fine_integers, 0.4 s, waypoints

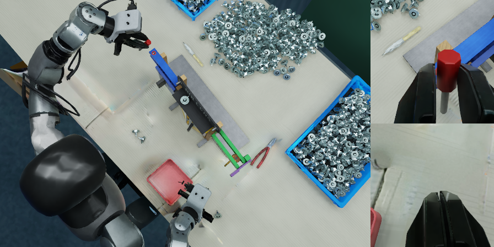R 208 -216 76, 71 7 -70, 24 -96 14, 0. L 361 190 252, 49 -55 -68, -73 -68 3, 14. Camera 201 -133 1013, 11 12 -99, 72 -69 0
20822,-21635,7564,28300,4256,11974,0,36095,19025,25213,23947,-10244,10252,1361

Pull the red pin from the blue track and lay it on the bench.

24286,-21204,11743,25091,1802,18612,0,32813,25317,14589,27956,-9595,4074,0
